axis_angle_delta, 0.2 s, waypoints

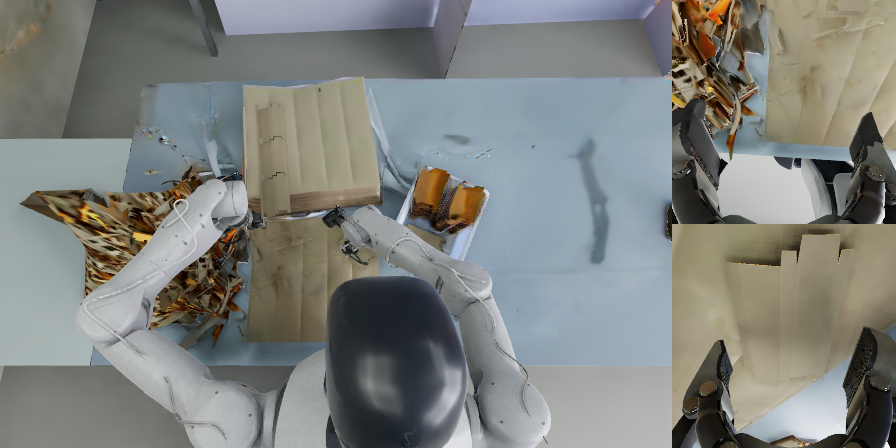R 466 0 29, 6 4 -100, 64 -77 1, 91. L 456 314 237, 9 2 -100, 12 -99 -1, 100. Camera 72 52 1338, 34 1 -94, 0 -100 -1

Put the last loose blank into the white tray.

right position: -0.2 0.0 -0.8; rotation: -1.00 0.04 0.01 0.3; gripper: 9.0
left position: 0.0 -0.1 0.0; rotation: -0.25 0.80 -0.54 0.3
